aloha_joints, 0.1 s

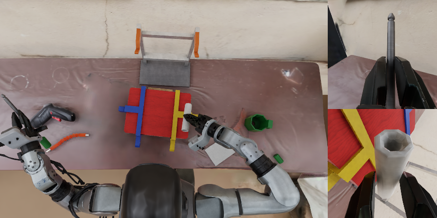R joints -31 -95 25 -32 -10 -20 23, 250 -96 180, 42 65 -63, 31 55 77, 24. L joints 4 44 66 -25 -45 43 -4, 229 451 265, 87 50 -1, 49 -86 -11, 10. Camera 158 2 860, 17 -1 -98, 4 -100 2
[0.076, 0.761, 1.154, -0.442, -0.784, 0.759, -0.067, 0.12, -0.540, -1.664, 0.437, -0.556, -0.170, -0.343, 0.407, 0.30]

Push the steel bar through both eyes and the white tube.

[0.126, 0.806, 1.173, -0.442, -0.795, 0.693, -0.245, 0.00, -0.595, -1.568, 0.427, -0.571, -0.300, -0.412, 0.351, 0.00]
